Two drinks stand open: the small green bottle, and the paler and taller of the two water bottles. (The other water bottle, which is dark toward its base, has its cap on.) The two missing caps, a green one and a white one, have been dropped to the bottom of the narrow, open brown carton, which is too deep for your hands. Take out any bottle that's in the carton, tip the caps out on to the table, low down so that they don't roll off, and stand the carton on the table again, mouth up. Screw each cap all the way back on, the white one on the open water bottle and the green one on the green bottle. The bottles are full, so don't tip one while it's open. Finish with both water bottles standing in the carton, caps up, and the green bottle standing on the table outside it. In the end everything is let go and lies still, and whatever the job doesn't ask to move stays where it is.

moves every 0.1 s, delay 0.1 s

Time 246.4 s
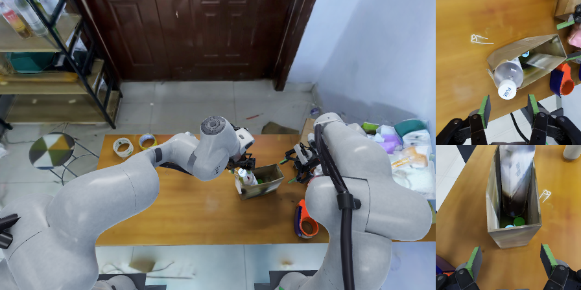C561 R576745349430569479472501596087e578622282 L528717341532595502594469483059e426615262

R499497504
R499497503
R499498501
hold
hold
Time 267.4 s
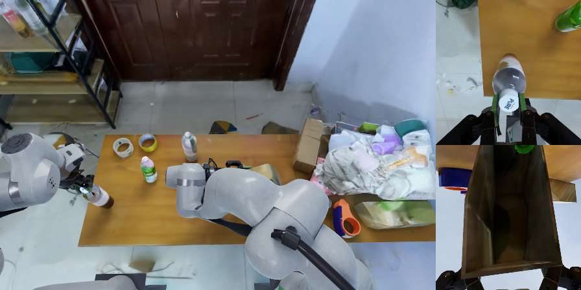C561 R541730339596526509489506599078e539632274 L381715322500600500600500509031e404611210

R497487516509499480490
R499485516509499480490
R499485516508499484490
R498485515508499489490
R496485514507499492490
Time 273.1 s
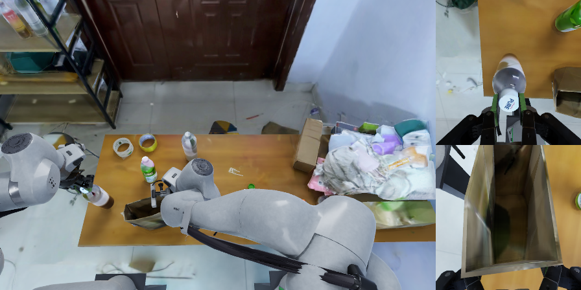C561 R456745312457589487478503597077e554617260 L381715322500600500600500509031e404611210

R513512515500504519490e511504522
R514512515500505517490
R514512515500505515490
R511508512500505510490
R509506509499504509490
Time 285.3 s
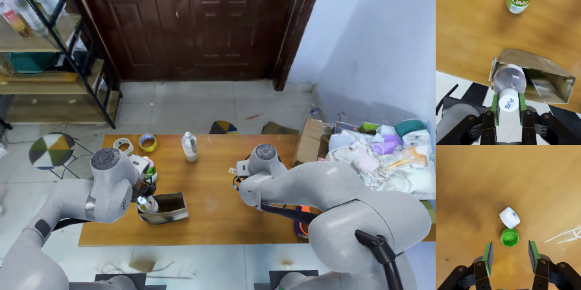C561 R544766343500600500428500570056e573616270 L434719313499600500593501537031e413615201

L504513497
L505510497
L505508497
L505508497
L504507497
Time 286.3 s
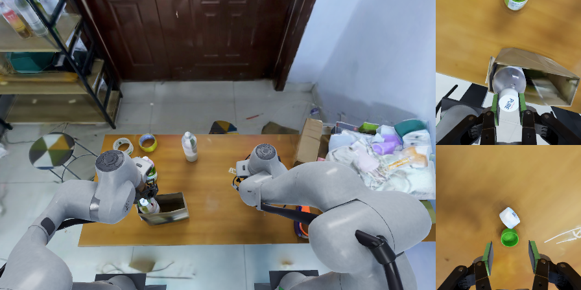C561 R543766343500600500428500569056e573616270 L435722312499600499593502536031e412614204

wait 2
L500501500500500499518
L499501500500500499518
L500501500500500500518
L499501499500500500508
hold
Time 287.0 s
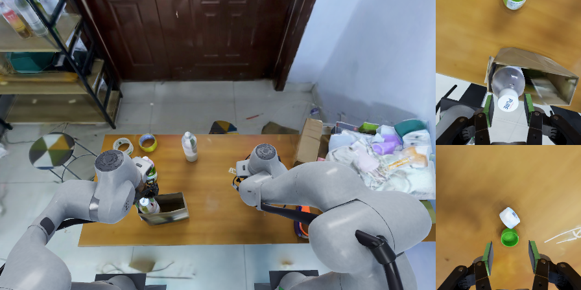C561 R544766343500600500428500569056e573616270 L436722312500600499593501536048e412614204

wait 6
R501504500 L499487500
R503509500 L499476501
R503513500 L501468501495495499500
R502517500 L502463500489489498500
R501520501 L504464501485484498508
R501522502 L506468505482481498508
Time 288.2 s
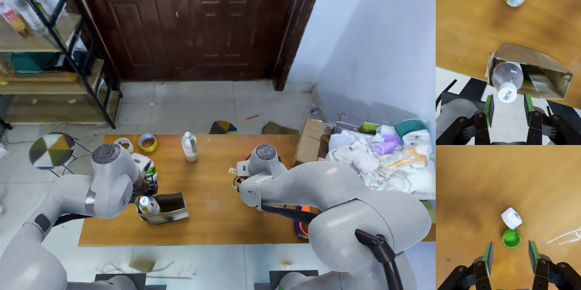C561 R544767342500600499428500569056e573616270 L436717312502600494592501539049e412613205

R500523504 L509475510479479497507
R500523505 L512480514477479497500
R500519505 L515484517476479497500
R499515505 L516485519476479497500
R498512506 L518486519476478497500
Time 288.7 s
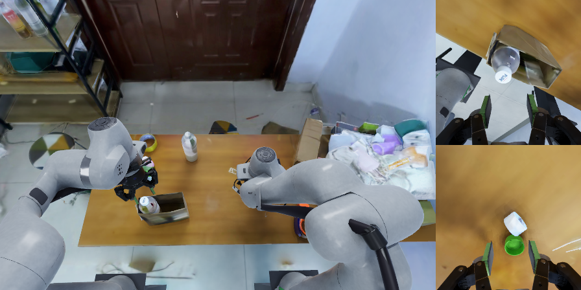C561 R545771341500600499427501569056e573618274 L440708314510596474581508559057e413610217

R498509506 L518485519477478497500
R498509506 L518485518477479497500
R498508505 L517485518477479497500
R497507504500501500464 L517485518477480497500
R496504503500501500464 L517486518477480497500
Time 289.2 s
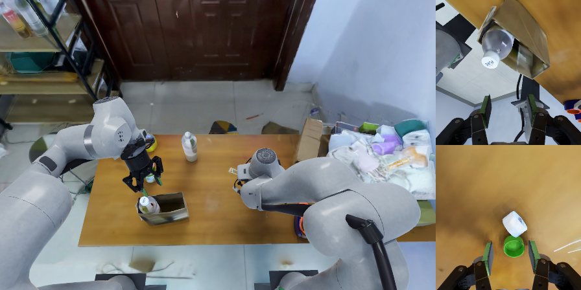C561 R545773342500600500428500569056e572619276 L447705319524586455564521574057e412608238

R497501502500500499464 L517486518477480497500
R498499501500500500479 L517486518477480497500
R500498500500500500489 L517486518477480497500
R501499499500500500489 L517486517477480498500
R502499499500500500489 L517486517477481498500
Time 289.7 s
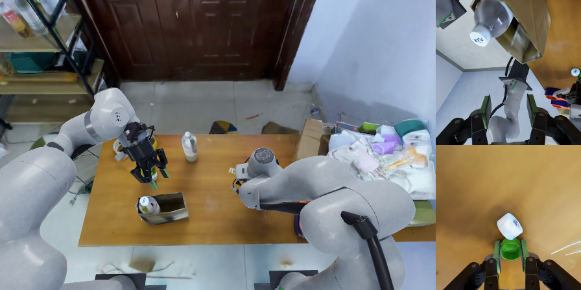C561 R544774343500600500428500569031e572620277 L454703324541571443546537580057e410610253

R501499499 L517486517477481497500
R501487498 L516485517477481497500
R501476498499500501490 L515485517477481497500
R498463498492498506490 L515485516477482497500
R495451497485497511490 L515485516477482497500
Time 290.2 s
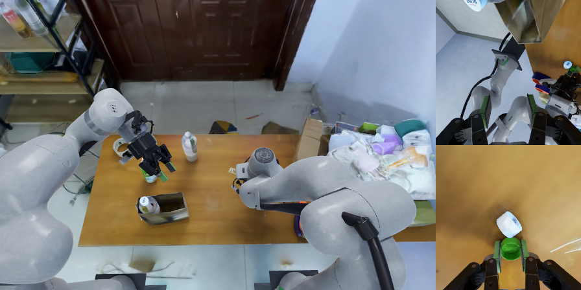C561 R544773344500600500428500570031e572619276 L462701330559554440528555578057e408613263

R490445498481496515490 L516485516477482497500
R487444501479496517490 L515485515477482497500
R482447501479498518490 L515485515477482496500
R477451500478499520490 L515485514477483496500
R472454501478501521490 L515486512477483496500
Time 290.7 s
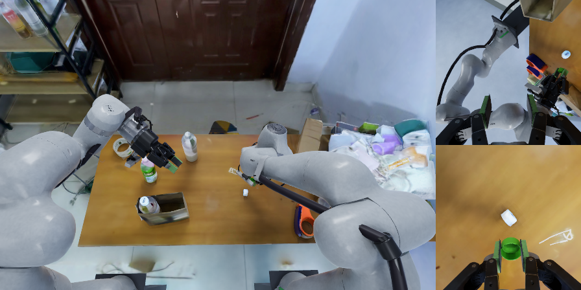C561 R542755343485596476427505568031e576616271 L469698337576537446513572568057e406616269

R469456502478502521490 L515487511477482496500
R467458505478504521490 L516488510477482496500
R466459507478505522490 L516490511478481496500
R465459508479507523490 L516490511478481497500
R465458509480509523490 L516490511478481497500
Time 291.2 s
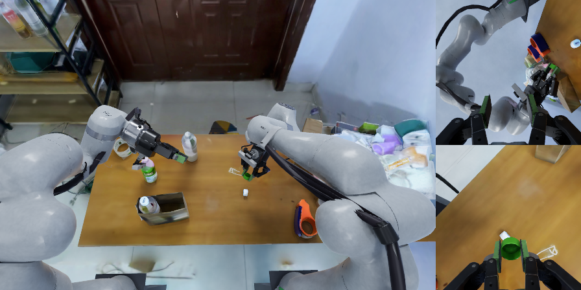C561 R534739343464581454430509571031e579618275 L476694343589520458504587549057e405617270

R466457509481511523490 L516489510478482497500
R466455509481513522490 L517488509478482497500
R467453509483516521490 L518487507479482497500
R467451509484517521490 L520486505479482498500
R468450509486519521490 L519485502480483499500
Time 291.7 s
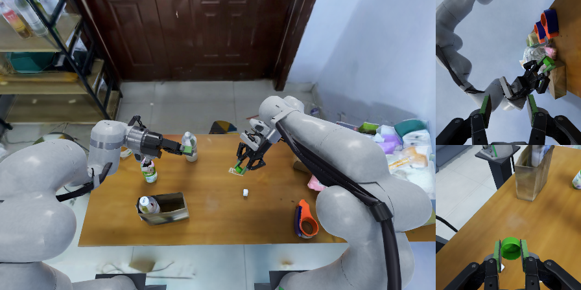C561 R524725346440559447439510579031e582622281 L481693350597505478500597526057e406616270

R469449508488519521490 L519485500481484499500
R470449507490520521490 L516485498484487499500
R471449504492521521490 L514486497486489499500
R472448501494522520490 L511487495488492500500
R474447498495523520490 L509488495490494500500
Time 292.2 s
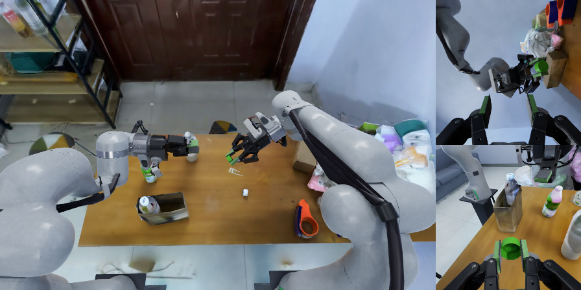C561 R513710351417535458458509590031e584621280 L487692354600500497500600507057e408614265

R473448497498523519490 L507488493493496500500
R474453497500523518490 L505488492496498500500
R481466497502518513490 L505489491497499501500
R483474497503516511490 L505489491
R484478498504515510490 L505489491
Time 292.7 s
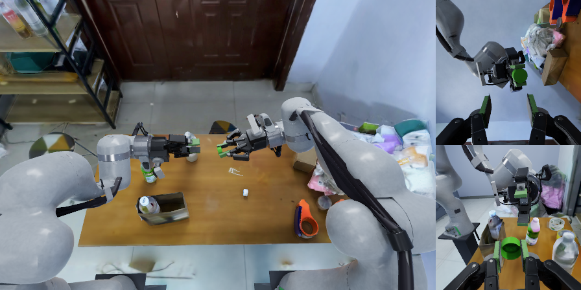C561 R504695352404515477478507597031e583616271 L487691355600500502500600502057e408613263

R484480500504515510490 L505489491
R489485500504512507490 L504490492
R490488499505510506490 L502493494
R491489500505510506490 L500496496
R490489501505510506490
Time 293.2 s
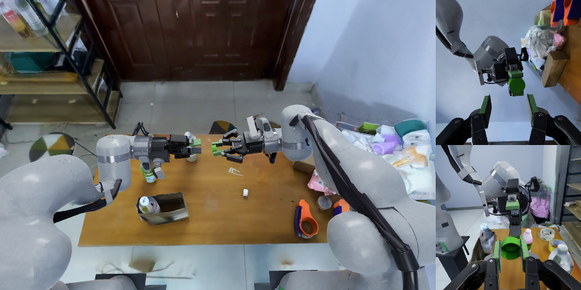C561 R499691352401506489489505599031e581614266 L489689353600501501499600500057e409612259

R490490500504509506490 L499502501
R492492500504507504490 L499502503
R492493500504507503490 L500502503
R491493500504507502490 L500501503
R490492500504506502490 L500501503
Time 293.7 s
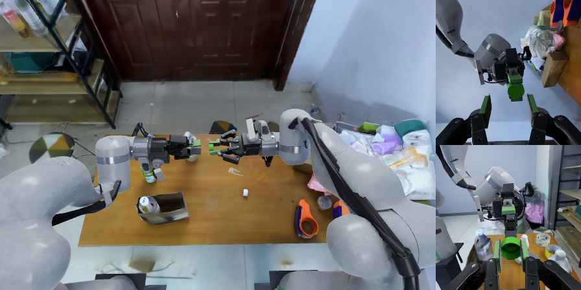C561 R496690353400502494494503600031e581613265 L489688352600501502499600500057e409611258

R492493499504505502490 L500501503
R494493499504505502490 L500501503
R497493500504505502490 L500501503
R498494501504505501490 L500501503
R498494501504505501490 L500501503
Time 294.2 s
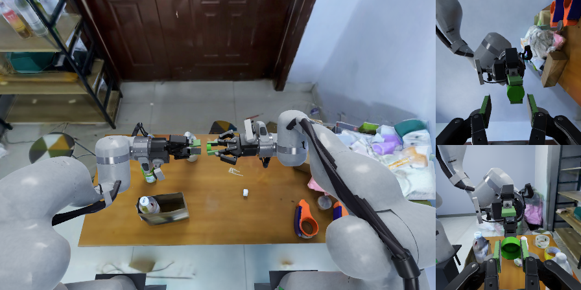C561 R494689352400501495495503600031e580613265 L489688352600501502499600500057e409612258

R498493501504505501490 L500501503
R498494499503504501490 L501501502
R499496498 L501501502
R500498498
R501499500
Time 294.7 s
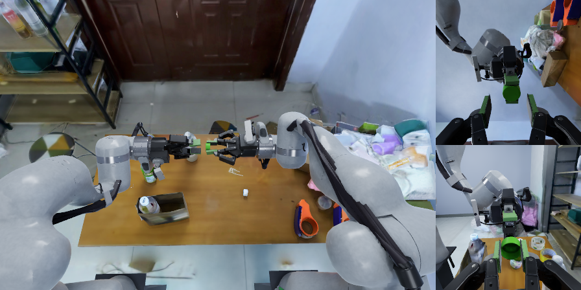C561 R494688352400500499499500600031e579612262 L488689353600501502499600499057e409612259

hold
R501500502
R501500502 L500499498
R501500502 L500499498
R501500502 L499499498
R501500502
R500500502
R500500502
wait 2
L504503497500501500500
L507505496500502499500
L507505496
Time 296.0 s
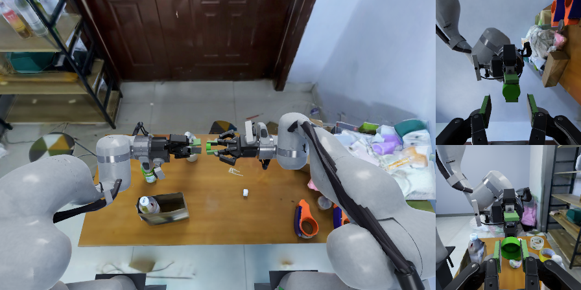C561 R494688352400500500500499600031e579612261 L489689353600500501500600500057e409612259

L509505497
L510504499
L510503500
L511502501
L512502503
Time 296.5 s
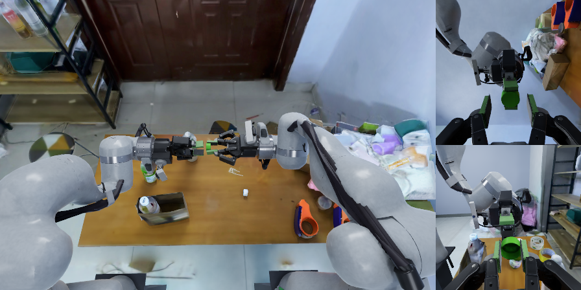C561 R494688353400500500500499600031e579612262 L491689351600500499500600500057e409612260

L511502504
L510502505
L509503505
L507503506
L507503506
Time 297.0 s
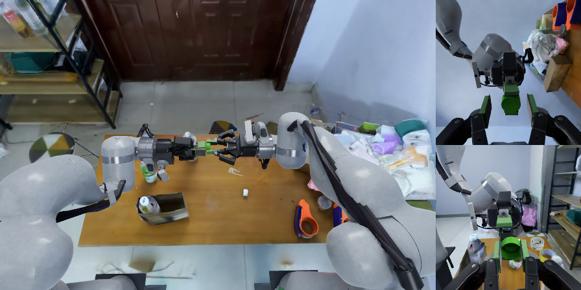C561 R494688353400500499499499600031e579612262 L493689350600499499501600500057e409612260

L506504506
L506504506
L505504505500499501464
L504503504500499501464
L501501503500500500466
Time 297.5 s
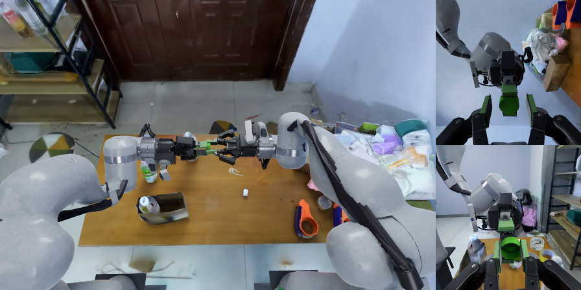C561 R494688353400500499499499600031e579612262 L494690351600499500501600500047e410613261

L499500501500500500482
L498500500500500500490
L498500500500500500490
L498500500500500500490
L498500500
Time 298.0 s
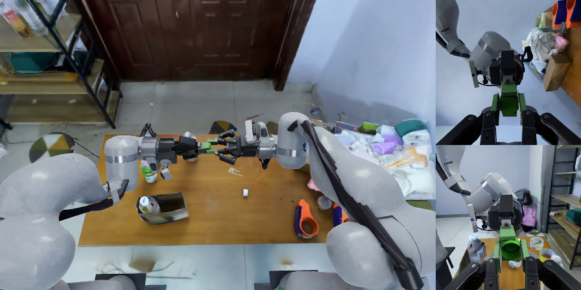C561 R494688353400500500500499600031e580612262 L495690352600499500501600500031e410613261

L498500500
L498500500
L498500500
L498500500
L498500500
L498500500
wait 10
R500501498500499500528
R500501498500499500528
R500501498500499500528
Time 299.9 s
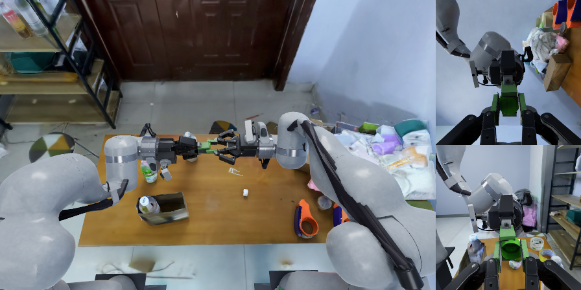C561 R494687353400499499499499600035e579612262 L495690352600499500501600500031e410613261

R501503501500500499518
R503504503500501498507 L505500496
R503503504 L506500495
R503503505 L506500495
R503503505 L506500495
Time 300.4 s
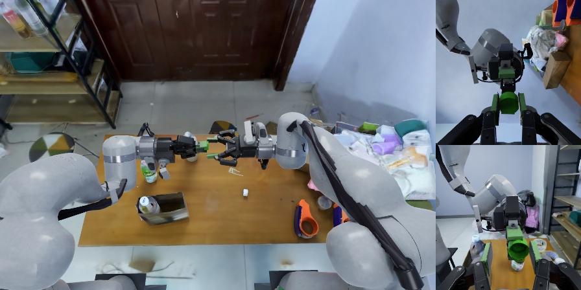C561 R493687351400499498498499600058e579612262 L493690353600499501501600500031e410613261

R502502504 L504500496
R501501503 L502500498
hold
hold
L492500499501501503490
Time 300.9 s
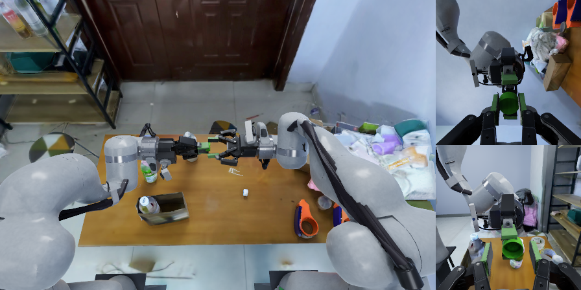C561 R494688352400500499499499600058e580612262 L495690352600499500501600500031e410613261

L484500499502503506490
L471498501505506511490
L461493504507509516490
R512499501 L456486506508510519490
R524499501 L455480507508511520490
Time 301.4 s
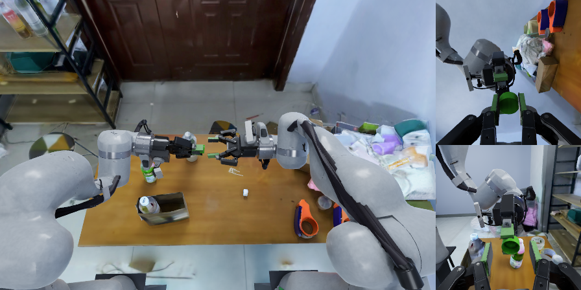C561 R494688352400500499499500600058e580612262 L487693352599511492489599506031e409613261

R511508500498503499507 L458478505508511520490
R493515498496505500507 L460480504508511519490
R485515494496505500507 L471484502505508514490
R471517494496506500508 L475490502504507512490
R462516496496507500507 L477496500504507511490
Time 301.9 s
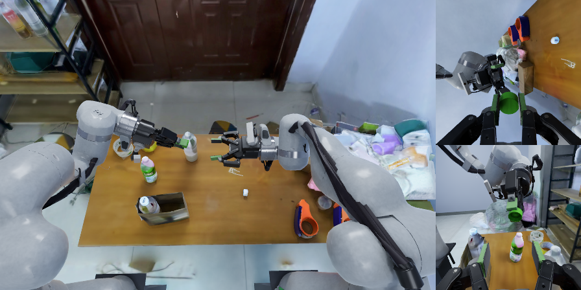C561 R495692353400504501501502600066e579612262 L473690355591536481468592521031e407612260

R455517497496507500507 L475499500504507512490
R463514498497506501500 L479497501503506509490
R463516499497506501507 L479498502503506509490
R463518502497507501507 L479501503503507509490
R458521504497508501507 L477504504503507511490
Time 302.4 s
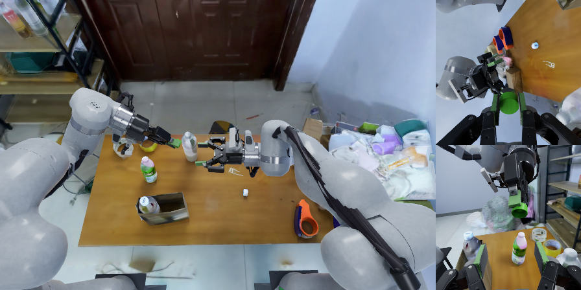C561 R481698351400507506506507600076e576613263 L465692356583551477457585530031e406612260

R464518504498506502500 L481503504502506508490
R462519505498506501508 L481505505502506508490
R461520508498506501508 L480507506503507509490
R456523510498507501508 L478510506504508511490
R462519508499506501500 L482507506503507508490
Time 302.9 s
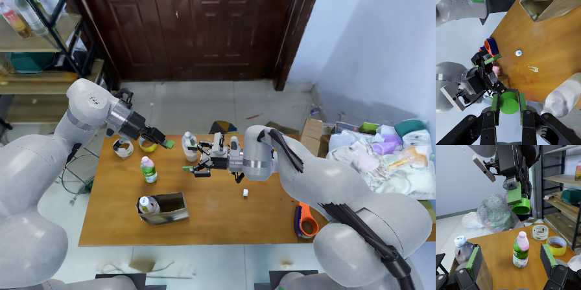C561 R469704350401510511512512599087e573615267 L457695357573563474448577538031e406612261

R461521508498506501500 L483508507504507508490
R460522508498506500500 L482510507505508509490
R456524509497507499500 L480512508506509511490
R463521507498506500500 L485509508505507508490
R461523507498505499500 L486509509505507509490
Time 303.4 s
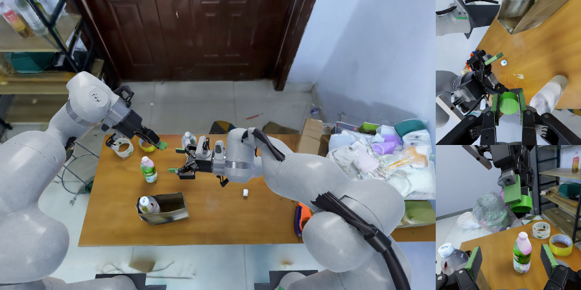C561 R455711351402513515517516597088e569619275 L450699358562573471442567546031e406613262

R460525508498504498500 L484511509505508510490
R457528509497505498500 L482513509506509512490
R463523508498504499500 L487510509505507509490
R467530508499502498500 L486511509505507509490
R472538509500500498500e478529526 L484512509506508510490
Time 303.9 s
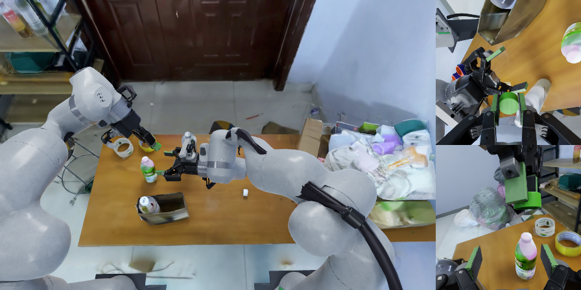C561 R443719352403518516520519596088e563625282 L443703359549582471438556555031e406613263

R474545511501499497500e476533528 L480514509506509512490
R479538509 L486510508505507508490
R489542508502498498500 L487510507505507508490
R500544508503496498500 L485512507505508510490
R508549510503495497500 L482515507506509512490
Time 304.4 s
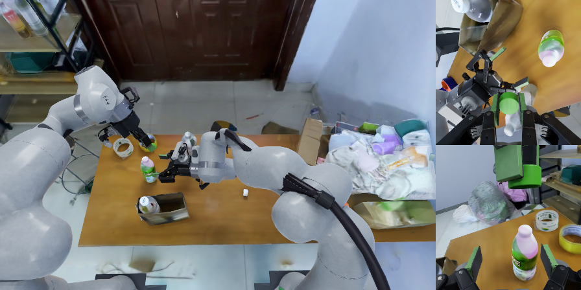C561 R436731354403521514519519596088e557633289 L436708361535590473437544563031e407614264

R508540509503496499500 L487512506505507509490
R506540508503496500500 L486515505505508510490
R505540506503496501500e491527518 L483519503506509512490
R504539505503496501500e490526517 L483520502506509512490
R495536504503496502500 L485522500506509512490
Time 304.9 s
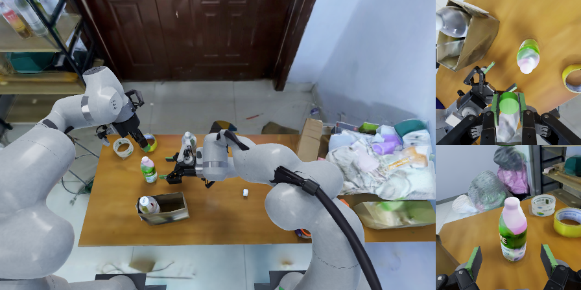C561 R441745357404526511516517597088e556640295 L429713364519595477437530572031e408614264

R486531502503497502500 L487522499506509511490
R480525501502498502500 L489520498505508510490
R479518500502498502500 L493518496505507509490
R482513501502499502500 L495515495504506508490
R485510501 L497513495503505507490
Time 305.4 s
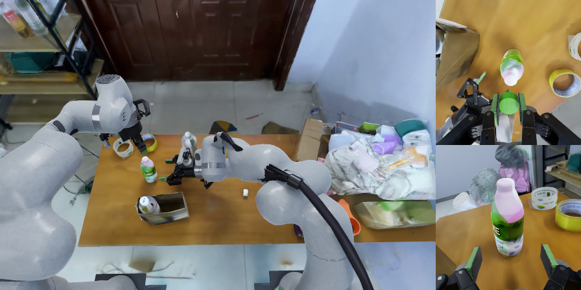C561 R438754358404525509513517598088e552647299 L424721365504598482442517580031e409614264

R489508501e488510500 L498509495503503505490
R493508501e489507499 L499508495502501503490
R495507500 L500508495
R496505499 L500508494
R497504499 L500507495
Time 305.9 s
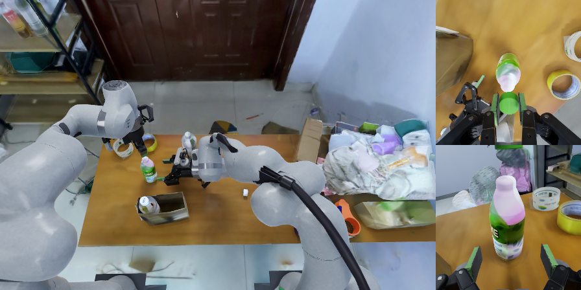C561 R435755359404526508512514598088e549649299 L424725365499599484445513582031e409614264

R498503500 L500505496
R498503501 L500503497
R498503501 L500502497
R498502501 L500501497
R498501501 L501500497
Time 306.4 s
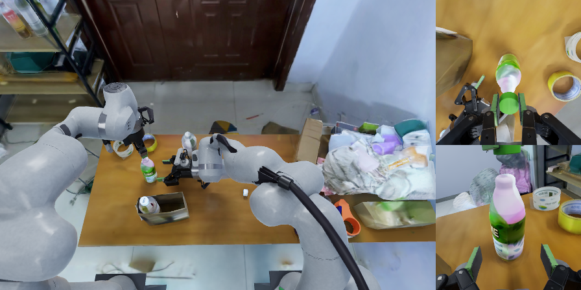C561 R435756358403524508513516598088e549650299 L424726364499599484445513582031e409614264

L501499497
L500498498
L499498498
L498497498
L498497498
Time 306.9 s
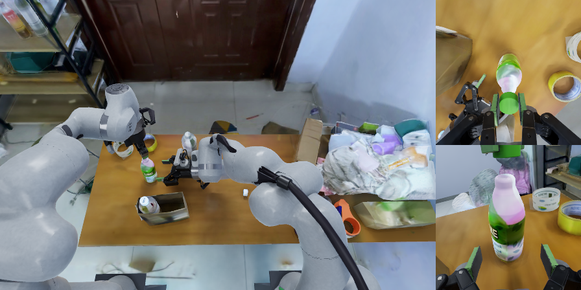C561 R434756359403524509513515598088e548650299 L424727364498599484444512582031e409614264

L498497498
L499498498
L500498498
hold
hold
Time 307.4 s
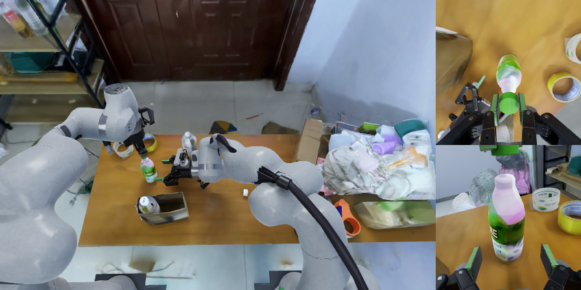C561 R434756359403524509513515598088e548650299 L424726364498599485444512582031e409613263

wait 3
R497497497 L500503501500501501490
R493494495 L500506500500501502490
R490495495 L499509500499501503490
R488496496 L500510500499500503490
R487498498 L500509501
